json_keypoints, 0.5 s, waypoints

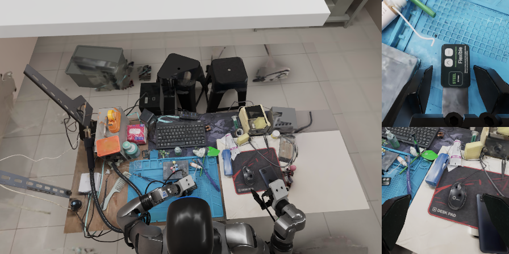R 161 -278 207, 74 32 -59, 36 -93 -5, 82. L 215 8 17, 22 -56 -80, -93 -37 0, 48. Camera 34 -2 1045, 44 -2 -90, -7 -100 -2
{"right": {"points": [71.9, -315.7, 278.2, 143.1, -230.3, 210.1, 179.3, -325.3, 204.9]}, "left": {"points": [188.2, 75.2, 112.1, 183.2, -4.9, 16.7, 246.2, 20.0, 16.5]}}

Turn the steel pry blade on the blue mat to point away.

{"right": {"points": [71.9, -315.7, 278.2, 143.0, -230.3, 210.1, 179.4, -325.2, 205.0]}, "left": {"points": [187.4, 74.2, 103.3, 181.8, -5.9, 7.8, 245.2, 18.6, 7.7]}}
